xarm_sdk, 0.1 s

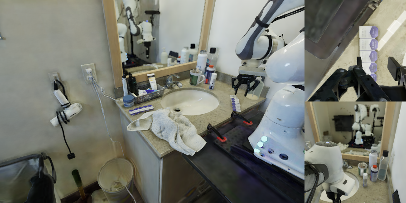R 259 -221 98, -1 0 -100, 81 58 -1, 47. Camera -104 622 498, 72 -46 -51, -54 -84 0
arm.set_servo_cartesian([258.7, -221.2, 98.1, -179.5, -0.4, 125.6])
arm.set_gripper_position(453)

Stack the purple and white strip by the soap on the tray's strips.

arm.set_servo_cartesian([258.2, -219.7, 63.6, -179.8, -0.2, 127.5])
arm.set_gripper_position(579)
